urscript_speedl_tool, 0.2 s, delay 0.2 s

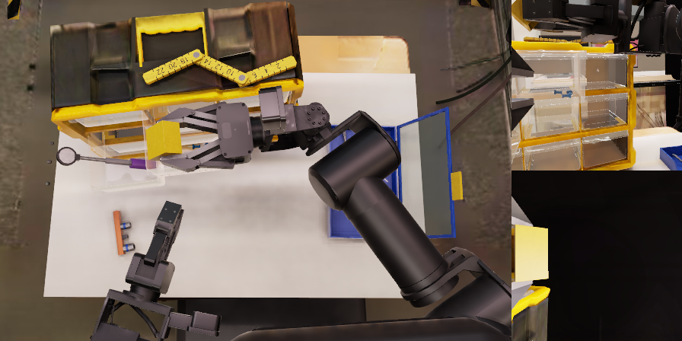R -128 630 160, -99 -4 -13, -13 0 99, 46. L -135 723 64, 27 14 95, -4 99 -13, 21. Camera 975, 0 98 18, 100 0 0

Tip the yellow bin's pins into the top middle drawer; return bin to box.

speedl(in_tool([0.002, 0.000, 0.003, -0.01, 0.03, 0.01]), a=5) # right
rq_move(170) # right
speedl(in_tool([0.000, 0.000, 0.000, 0.00, 0.00, 0.00]), a=5) # left
rq_move(202) # left
